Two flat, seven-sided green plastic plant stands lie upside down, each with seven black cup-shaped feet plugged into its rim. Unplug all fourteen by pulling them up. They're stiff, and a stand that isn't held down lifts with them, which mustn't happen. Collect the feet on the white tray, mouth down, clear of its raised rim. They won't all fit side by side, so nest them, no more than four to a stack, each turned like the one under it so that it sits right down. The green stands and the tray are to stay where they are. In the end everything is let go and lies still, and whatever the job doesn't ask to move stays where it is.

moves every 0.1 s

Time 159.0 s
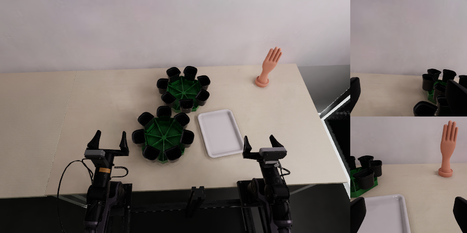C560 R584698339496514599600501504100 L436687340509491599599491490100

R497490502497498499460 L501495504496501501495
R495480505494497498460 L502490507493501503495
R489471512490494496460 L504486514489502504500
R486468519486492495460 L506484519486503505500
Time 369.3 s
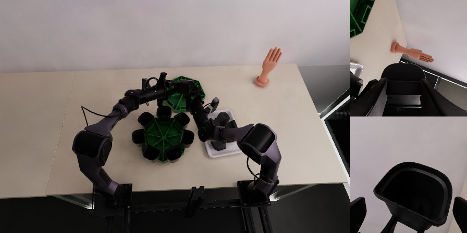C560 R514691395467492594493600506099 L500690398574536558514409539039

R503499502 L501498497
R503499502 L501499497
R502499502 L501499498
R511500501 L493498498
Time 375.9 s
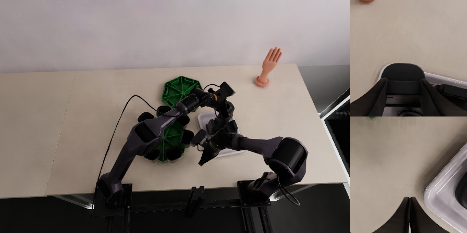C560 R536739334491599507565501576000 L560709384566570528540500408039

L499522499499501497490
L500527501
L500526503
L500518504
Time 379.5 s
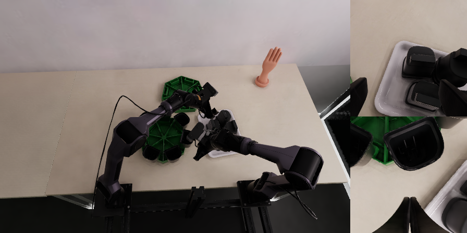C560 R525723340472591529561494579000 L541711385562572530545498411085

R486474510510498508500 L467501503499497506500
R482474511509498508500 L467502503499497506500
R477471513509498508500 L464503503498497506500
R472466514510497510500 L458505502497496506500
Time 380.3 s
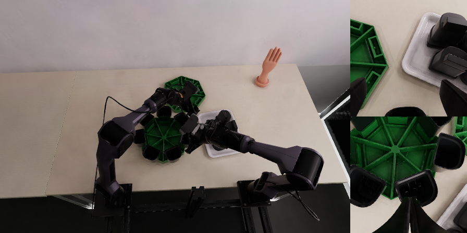C560 R513710346460583539559491580000 L518713388552579532554498416086

R474495514 L467504502499497505500
R477502513499498500500 L467504501498497505500
R475508514497498498500 L463505499498496505500
R470511516496498498500 L457507497497495506500
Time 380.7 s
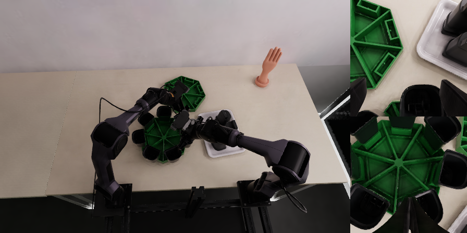C560 R504711350460584536558493581000 L507715389547582534560499420086

R478508513497499498500 L467505499498497505500
R480510512497499498500 L467505497498497504500
R479513514497499498500 L464506496497496504500
R475517516496499498500 L458507494497495505500
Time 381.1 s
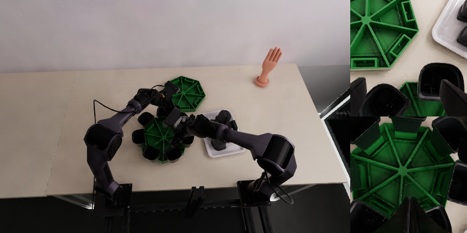C560 R497715353461586532557495582000 L495717389542584534564499423086

R482512512497499499500 L468505496497496504500
R483512512497499499500 L468505493497496504500
R481513514498499499500 L464506491497496504500
R478516516497499499500 L458508488496495505500
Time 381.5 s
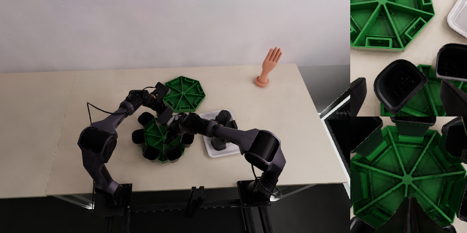C560 R491720356462588528556498583000 L484718388537586535570499428086

R485512513 L468506491497497504500
R487508511 L470506489497497504500
R488505511 L470506488497497504500
R488504511 L470507486496497504500
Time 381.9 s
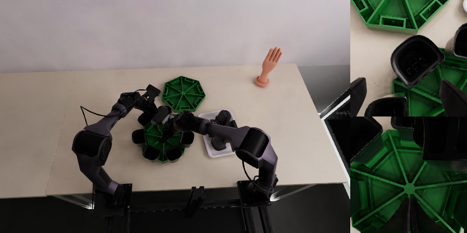C560 R487723358463589526556499583000 L474720386533588534574499432086

R489504509500499500500 L472506488496497504500
R491503508 L479504489497498503500
R493502506 L483503489497499503500
R495501506 L486503490498499503500
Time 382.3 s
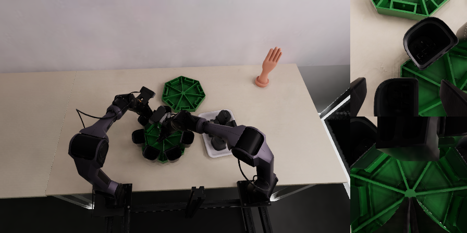C560 R484724360463589525555499583000 L467721383530589534576499435086

R495500505 L487503491498500503500
R495500505 L489503491498500502500
R495500505501499501500 L489502492498500502500
R495500505 L490502492498500502500
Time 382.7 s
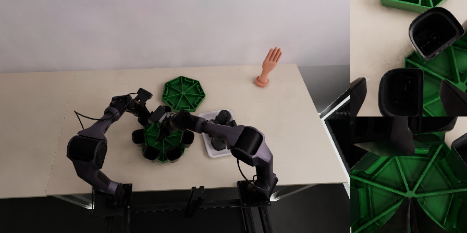C560 R484724360463589525555499583000 L464722382529590533577499437086

R495500505 L490502492498500502500
R496500505 L492502492498500502500
R496500505 L495502493
R497500504 L497501495
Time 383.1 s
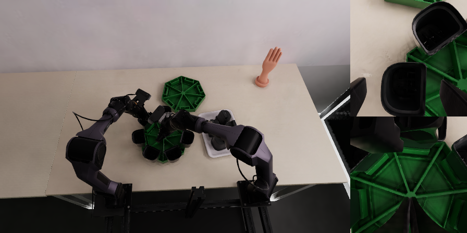C560 R483724360463589525555500584000 L462722381528590533578499438086

R497500504 L498501495
R498500504 L498501496
R498500503 L498501496
R499499503 L498500496
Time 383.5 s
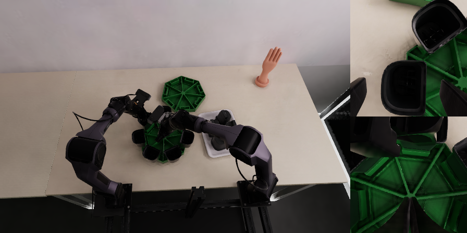C560 R483724360463589525554499584000 L462722380527591532578499437086

R499499502 L499500497
R500499502
hold
hold
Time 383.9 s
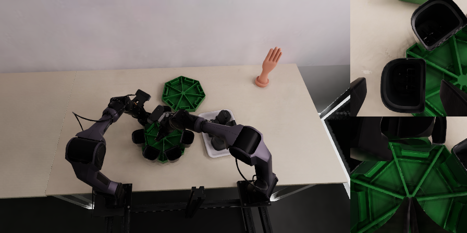C560 R482724361462589525554499584000 L462722380527591532577499437086

hold
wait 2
R500506500 L500506500
R500512500 L500511501
R500525500 L500519502
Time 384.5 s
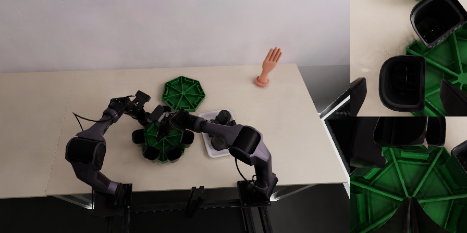C560 R482725362461588526555499584000 L461724379526591531577499437086

R502537500 L500526504
R502539499 L501527504
R501537499 L501525504
R501530499 L501519504
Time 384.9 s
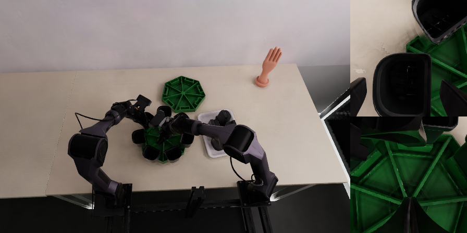C560 R482737362462589526555499584000 L461732379526591531577499436086

R500525498 L500515504
R500520497 L500509504
R500517497 L501505504
R500516496 L501503504
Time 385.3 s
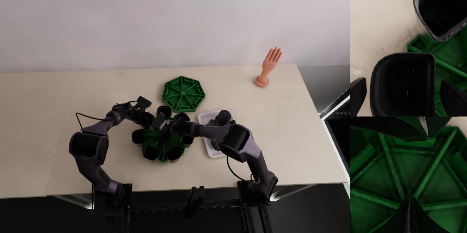C560 R482743363462589526555499583000 L461734379526591531577500436086

R500517496 L501503503
R502519495499499499500 L501503503500499499484
R504521493498499497500 L501503503500499499484
R509528489495500495500 L500502503500499500468
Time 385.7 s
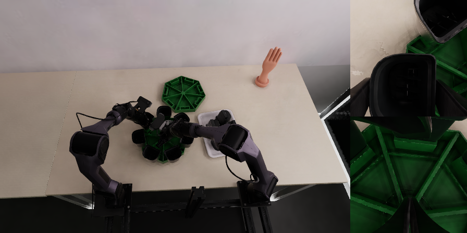C560 R481744363459587528554498584000 L462735379527591531577499436072

R514534485493501492500 L500500502501499500475
R523543480490501488500 L500499502501499500487
R529545476489501485500 L500499502501500500487
R530545476488501485500 L500499502501500500487
R528544477489501486500 L500495502
R528543477489501486500 L500491502502499500490
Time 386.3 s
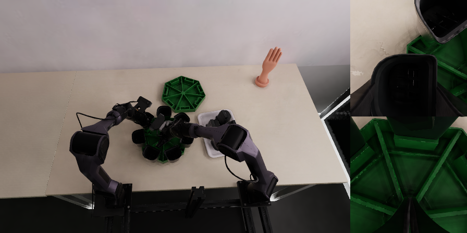C560 R481745363460587527554499584000 L462735379527591531577499437060

R528543477489501486500 L500485503503499499490
R528543477489501486500 L500480504504500499490
R528543477489501486500 L500476504505500499490
R528543477489501486500 L500477504505500499490
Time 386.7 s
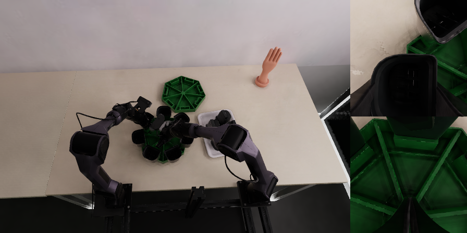C560 R481745363459587527554499584000 L461735379526591531577499437060

R528543478489501486500 L501474504506500499490
R529544478489501486500 L501471505506499499490
R529543479489501486500 L501468506507499498490
R530544479489501486500 L502466507507499498490
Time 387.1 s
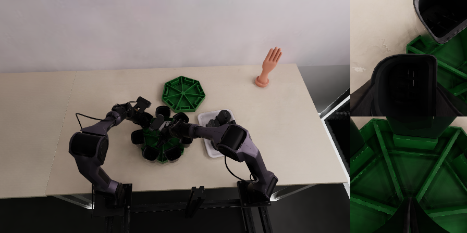C560 R480745363458587528554499584000 L460735379525592531578500437060

R531544479489501485500 L503464507508500497490
R532544479489501485500 L504464507508500497490
R532544479489501485500 L505466507507500497490
R532543479489501485500 L505471508507500497490
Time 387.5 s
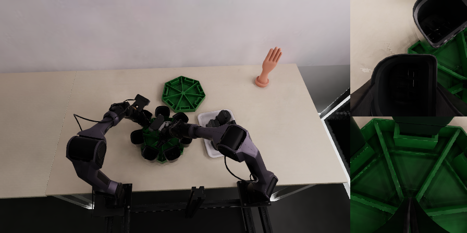C560 R480745363458587528554499584000 L460728380526590536578502438060

R531543480489501485500 L505480506505500498490
R531543479489501485500 L504491500
R532543479489501485500 L504493500
R532543479489501485500 L503494500
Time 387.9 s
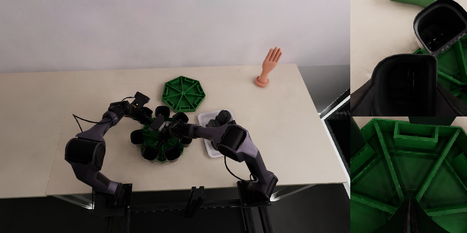C560 R480745363458586528554499584000 L461725381527588539578503438060

R532543480489501485500 L502496499
R532543480489501485500 L501499498
R531543479489501485500
R531543479489501485500
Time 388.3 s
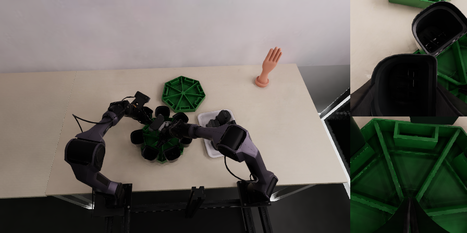C560 R480745363458586528554499584000 L461725381527588539578503438060

R532543479489501485500
R525530484491501488500 L500494500
R518516488493501491500 L500487500
R513506492495501494500 L500482500
R514507491495501494500 L499487500
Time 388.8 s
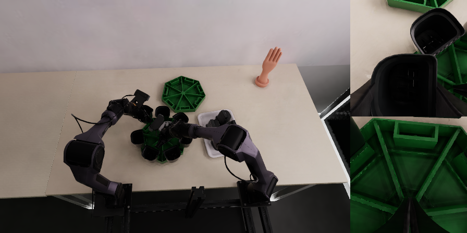C560 R480745363459587527554499584000 L462721381528588538579502438060

R511492493497501495500 L497473497499499501490
R507475496498501497500 L495458495499498501490
R512465501496507501500 L492443491499494500490
R514457507494512506500 L489437488498491499490
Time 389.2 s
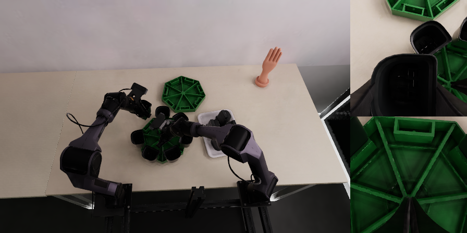C560 R483739362461589525557501582000 L461706380528588539581500442060

R519456511492517510538 L490441485496487495490
R521458509489519512538 L492446483494485492490
R523462506488519512527 L498461486493484489490
R524464504487519512507 L503472491492484486490
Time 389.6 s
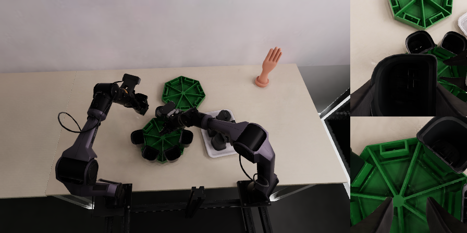C560 R489725367455585526571517569037 L460688375530587539589490455060

R524467502487519512500 L511486496491486483490
R524468501486518512500 L516493500491488481490
R524471500486518512500 L520500503490490480490
R524473499485517512500 L522504506490490479490
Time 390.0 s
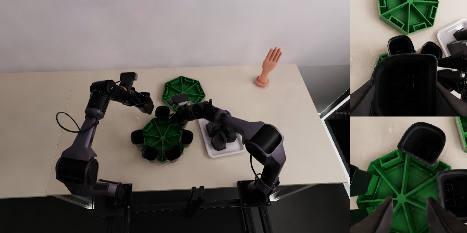C560 R496715369448582525580535549037 L466685373543583535589468468060

R524475499485517512500 L524508508489490479490
R523477498484516512500 L524510509489490479490
R522479497484516512500 L523512510489490480490
R522480497484515513500 L522513510488490480490
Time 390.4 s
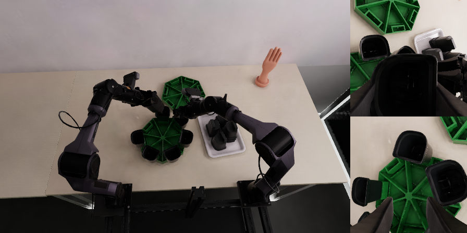C560 R504707371442578524581552527037 L475686375558576530581445482060

R521481496483515513500 L521513510488490480490
R520482496483514513500 L520513510488490480490
R518483496483513514500 L518512510488489481490
R517484496483513514500 L517512510487489481490
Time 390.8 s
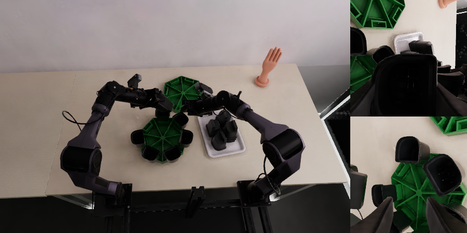C560 R511702372435572523575567503037 L482689376571565527568427498060

R516485496482512515500 L516512510487488481490
R515485497482512515500 L515512510486488482490
R513484498483511516500 L513511510486488482490
R512484498483510516500 L512510509486488482490
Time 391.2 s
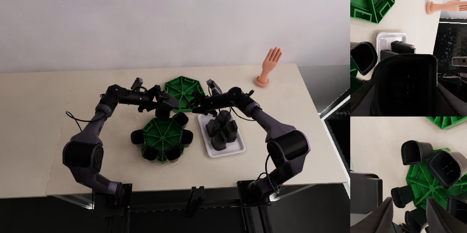C560 R516697375427564522561576480037 L488691378580554527551416516060

R511483500483510517500 L511510509485488483490
R510483500483509518500 L509510509485488483490
R509483503484509519500 L507509510485487483490
R508483505484509519500 L506509511485487484490
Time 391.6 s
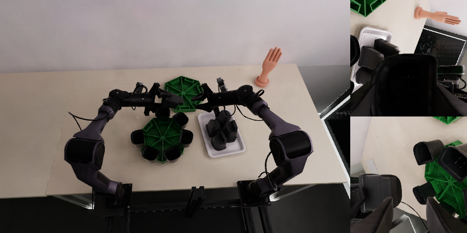C560 R520692378418553523542582461037 L492692381585543531532412535060

R505484508485508519500 L504508512485487484490
R503486511485508520500 L504507511485487484490
R496489515486507519500 L503505510486489485490
R491491516488506517500 L502504510488490487490
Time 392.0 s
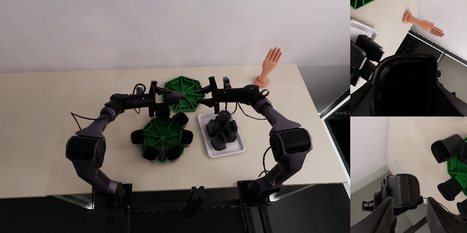C560 R522688383412540527520582446037 L493692384587533537511415551060

R489492515491504515500 L501503508490492489490
R491492509494502511500 L500504506492495493490
R489494505496500508500 L500504504494496495490
R488496502498499505500 L500505503495497496490
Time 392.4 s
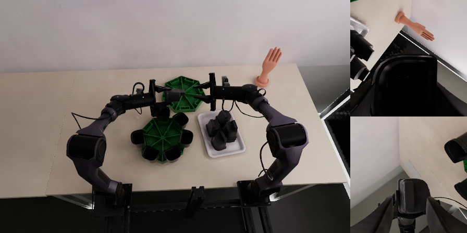C560 R520687388410532530509580441037 L493691386587528540500418557060

R487497500498498504500 L500504503495498496490
R486498499498498503500 L500505502495498496490
R486499500499498503500 L500505502496498496490
R487499500498499503500 L500504502496498496490
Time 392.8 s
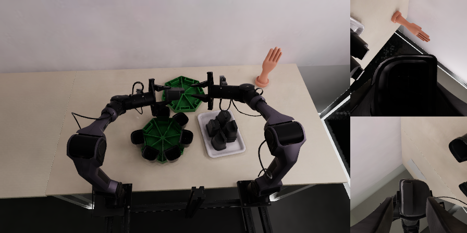C560 R517687390410530530507580440037 L494690387587525541495420559060

R488499500499499503500 L500504501496499497490
R490499499 L500505500497499498490
R492498497 L500506500
R494498496 L500506500
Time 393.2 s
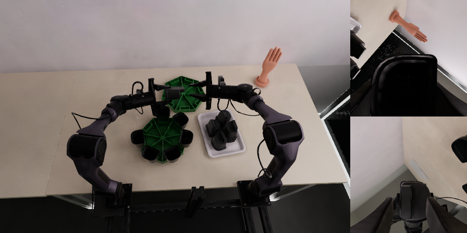C560 R516687391409529531505579439037 L494689387587524542493421560060

R494498496 L500507499
R494498496 L500507499
R494498496 L500506499
R496499496 L500503500
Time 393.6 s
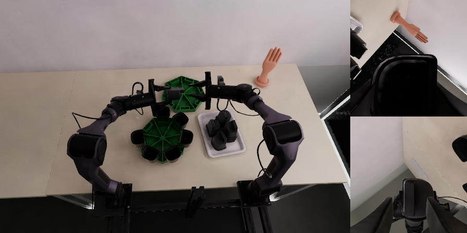C560 R515687390409529530505579440037 L493691387587525542493422562060

R497499497
R498499498
R499500498
R499499498
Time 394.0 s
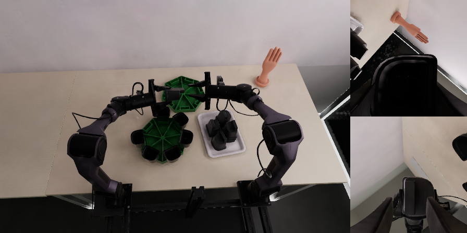C560 R515687390409529529506579440037 L494691387587525542493421561060

hold
hold
hold
R495500501
R490500503
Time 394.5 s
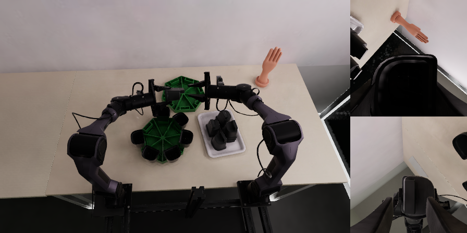C560 R514687390408528528506580440037 L494691387587525542493421562060

R484502504500499501500
R482504506
R483506507
R485506508
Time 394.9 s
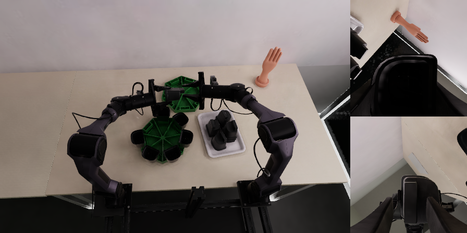C560 R507688390407527526506579439037 L494691387587525542493421562060

R490505507500502499495
R494504507501502499495
R498503506501502499464
R500502505500502499467
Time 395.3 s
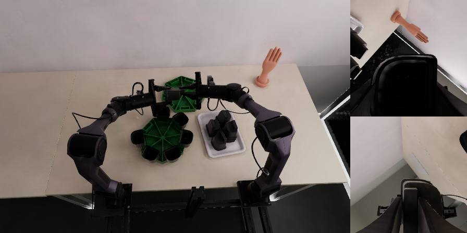C560 R505689391407527526506579440015 L493691387587525542493421561060

R501501504500502499482
R501500504500502500490
R502501504500502500490
R502501504500502499490
R501500504
R501500503
R501500503 L500501499499501500531
